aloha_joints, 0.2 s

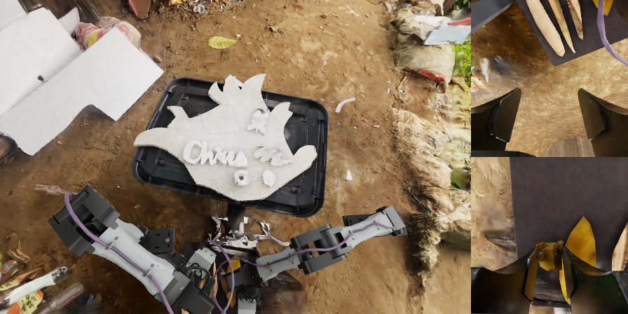R joints 105 163 102 -14 -33 -62, -191 53 -209, -59 7 -81, 14 99 -2, 35. L joints -132 82 39 -47 -5 -94, -152 265 17, 7 -5 -100, -62 -79 0, 86. Camera -137 146 910, 43 -8 -90, -8 -100 5
[-2.307, 1.433, 0.673, -0.820, -0.083, -1.645, 0.99, 1.830, 2.840, 1.775, -0.245, -0.584, -1.084, 0.40]

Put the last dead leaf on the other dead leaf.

[-2.307, 1.433, 0.673, -0.820, -0.083, -1.645, 1.00, 1.837, 2.866, 1.778, -0.260, -0.609, -1.089, 0.39]
